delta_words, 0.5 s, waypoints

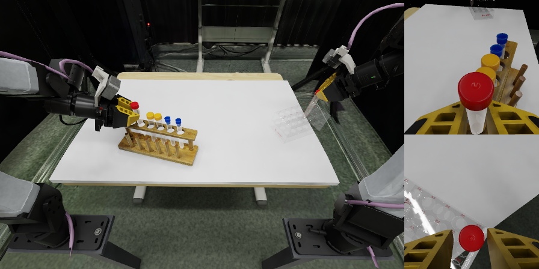R 361 341 467, -55 75 36, 57 2 82, 29. L -186 340 372, 91 38 16, 19 -3 -98, 15. Camera 466, -1 75 66, 100 1 0

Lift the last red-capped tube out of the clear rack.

R left 1 up 25 tipaway 0 close 14 L down 26 away 3 tipaway 1 close 5
